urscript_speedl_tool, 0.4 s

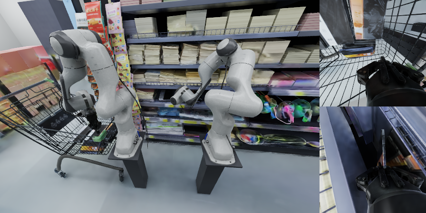R 297 603 1049, 63 22 74, -40 91 6, 9. L -543 690 638, 19 92 -35, 93 -28 -23, 1. Camera 689, -3 58 81, 100 6 0

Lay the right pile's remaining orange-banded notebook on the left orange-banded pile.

speedl(in_tool([-0.022, 0.012, -0.016, 0.00, 0.00, 0.00]), a=5) # right
rq_move(254) # right
speedl(in_tool([0.000, 0.000, 0.000, 0.00, 0.00, 0.00]), a=5) # left
rq_move(252) # left
